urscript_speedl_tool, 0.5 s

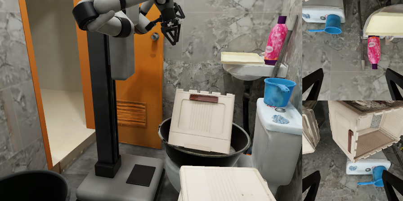R 104 111 1064, 29 96 -3, 23 -4 97, 89. L 184 14 1486, 75 63 -19, 24 0 97, 89. Base. Camera 1189, 0 34 94, 100 0 0

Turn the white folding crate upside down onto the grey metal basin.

speedl(in_tool([0.000, 0.000, 0.000, 0.00, 0.00, 0.00]), a=5) # right
rq_move(3) # right
speedl(in_tool([0.000, 0.000, 0.000, 0.00, 0.00, 0.00]), a=5) # left
rq_move(3) # left
set_base([0.043, 0.007, 0.024])
